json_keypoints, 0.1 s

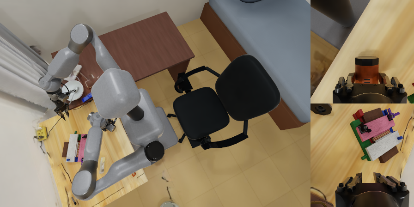R 465 -269 133, 29 42 -86, 70 52 49, 27. L 234 -116 6, 4 -5 -100, 81 58 0, 52. Camera -7 210 1188, -13 -28 -95, -90 43 0
{"right": {"points": [431.0, -320.1, 236.6, 449.0, -281.4, 122.0, 481.7, -257.2, 144.8]}, "left": {"points": [229.3, -109.3, 126.1, 263.1, -94.8, 6.4, 204.4, -136.6, 6.4]}}

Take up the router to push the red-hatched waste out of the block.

{"right": {"points": [430.9, -320.0, 236.6, 449.4, -281.1, 122.3, 481.4, -257.4, 144.6]}, "left": {"points": [227.0, -109.0, 126.2, 244.4, -106.2, 6.4, 218.7, -124.5, 6.4]}}
